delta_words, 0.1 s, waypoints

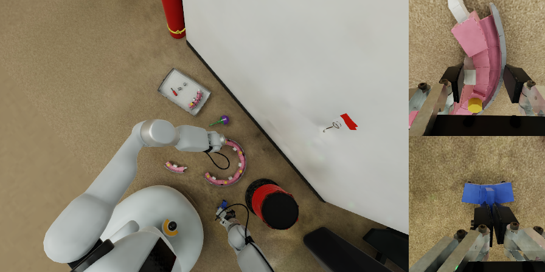R 120 1202 -359, -13 98 12, 61 -2 79, 8. L 90 1246 39, 16 99 3, -23 1 97, 47. Camera 1267, 0 100 6, 100 0 0

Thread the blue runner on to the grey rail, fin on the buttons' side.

R right 4 down 4 near 20 tipnear 2 close 8 L tipaway 0 close 26
